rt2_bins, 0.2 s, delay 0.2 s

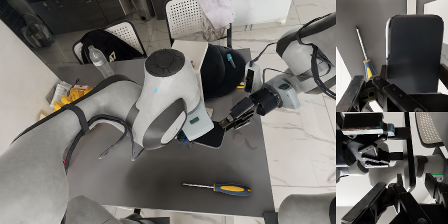R 288 -63 269, -45 89 -8, 9 -4 -100, 40. L 288 26 268, 11 -4 -99, 93 -36 12, 78. Camera -12 -15 868, 52 17 -83, -2 -98 -21

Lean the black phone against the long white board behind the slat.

0 126 132 128 128 128 128 139 128 128 128 128 128 128 147
